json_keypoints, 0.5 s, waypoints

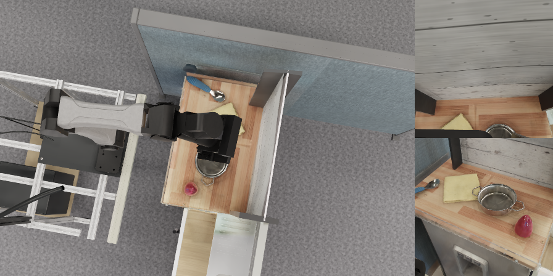R 328 20 233, 73 -1 -68, -5 -100 -3, 65. Camera 312 -144 1479, -2 13 -99, 98 18 0
{"arm": {"points": [240.5, 21.9, 315.3, 330.2, 62.5, 234.8, 326.1, -21.9, 232.0]}}

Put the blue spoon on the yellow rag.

{"arm": {"points": [192.2, 147.6, 221.6, 266.8, 171.4, 125.8, 245.5, 116.3, 114.4]}}
